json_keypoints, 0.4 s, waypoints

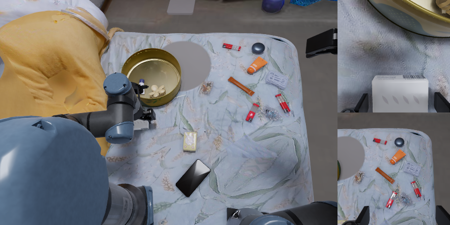R 371 -308 448, 50 1 -87, 2 -100 0, 88. L 355 184 19, 4 0 -100, 18 -98 1, 87. Camera 52 -32 777, 43 12 -90, 12 -99 -7
{"right": {"points": [311.9, -309.7, 552.1, 370.4, -254.7, 448.0, 372.3, -362.2, 447.8]}, "left": {"points": [350.5, 184.1, 139.0, 364.7, 131.0, 19.7, 345.7, 236.3, 18.5]}}

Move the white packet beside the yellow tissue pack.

{"left": {"points": [350.5, 184.2, 136.4, 358.7, 161.0, 16.7, 350.7, 206.3, 16.2]}}
